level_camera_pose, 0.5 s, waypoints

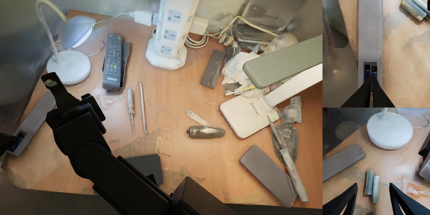R -169 427 170, -41 71 57, 82 1 58, 51. L -301 444 85, 16 90 41, 94 -1 -34, 3. Camera 480, 12 91 39, 99 -13 0
R458607293459571557582501558051 L425611271516590541594499466003

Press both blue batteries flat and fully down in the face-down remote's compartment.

R479606291464579550568485571052 L425612271516590541594499466004
